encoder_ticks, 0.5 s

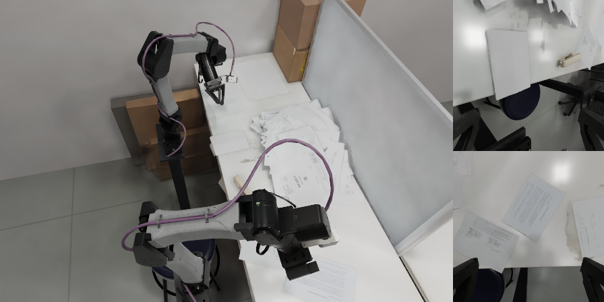R joints -14 74 91 -79 -6 -11, 272 -359 308, 48 -1 -88, -3 -100 0, 90. L joints 34 84 61 -82 40 36, 217 328 166, 20 -64 -74, -1 -75 66, 89. Camera 46 -569 1027, 13 59 -79, 97 -22 0
1890,2890,3081,1149,1981,1926,90,2439,3004,2745,1111,2504,2458,89

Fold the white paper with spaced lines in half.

1890,2890,3081,1149,1981,1926,90,2432,2997,2749,1113,2498,2436,90
